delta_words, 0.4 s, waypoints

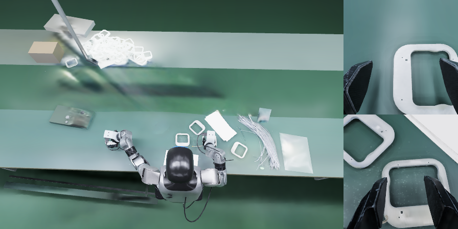R 230 1148 421, 8 68 72, 99 -1 -10, 41. L -411 1145 403, -77 64 2, 3 1 100, 71. Camera 1188, -1 89 46, 100 1 0

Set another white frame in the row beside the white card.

R right 88 up 4 near 33 tipaway 2 cw 15 open 1 L right 4 up 14 near 1 ccw 1 tipleft 6 open 11
